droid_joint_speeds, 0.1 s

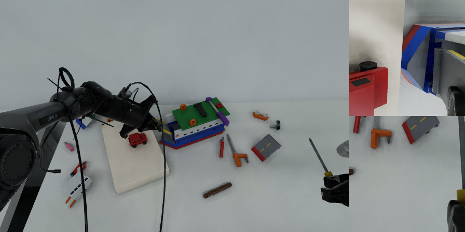R joints 7 51 -28 -2 34 2, 233 -273 174, 60 5 -79, 8 -100 0, 12. L joints -8 121 -85 -51 45 -2, 458 101 103, 28 -58 -77, 34 -68 64, 4. Camera 37 36 585, 68 1 -73, -1 -100 -3

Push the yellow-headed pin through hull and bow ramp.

[0.00, 0.00, 0.00, 0.00, 0.00, 0.00, 1.00, -0.07, 0.06, -0.09, 0.02, -0.03, -0.08, 1.00]
